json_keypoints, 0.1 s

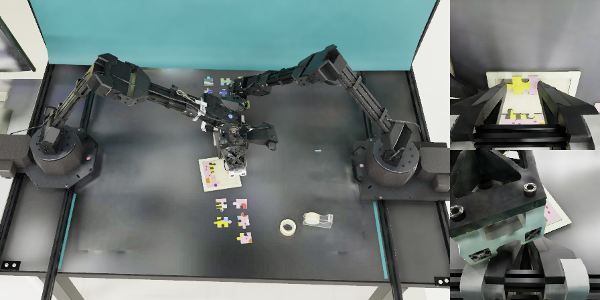R 41 10 15, -89 21 -41, 23 97 1, 0. L 7 -23 15, 1 0 -100, -98 -20 -1, 35. Camera -773 -23 1254, 56 1 -83, 3 -100 0
{"right": {"points": [147.7, -15.0, 63.5, 38.7, 0.5, 14.8, 43.3, 20.0, 14.9]}, "left": {"points": [5.8, -23.0, 134.6, -20.1, -28.6, 14.4, 33.7, -17.3, 14.8]}}

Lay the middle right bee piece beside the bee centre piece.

{"right": {"points": [149.0, -17.7, 57.2, 40.9, -3.0, 6.2, 45.5, 16.5, 6.0]}, "left": {"points": [4.6, -24.4, 146.7, -4.1, -29.6, 26.7, 15.5, -25.5, 26.8]}}
